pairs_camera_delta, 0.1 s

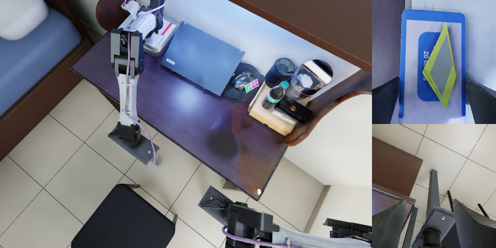R 429 339 565, 40 35 85, -18 94 -30, 62. L -223 -466 965, -64 -27 72, 51 -85 14, 87. Camera 853, 0 -31 -95

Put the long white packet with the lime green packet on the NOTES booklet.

R: grip=-1 | L: position x=+0 y=-6 z=-58 rotation rx=+2.1 ry=+2.8 rz=+0.3 grip=+1
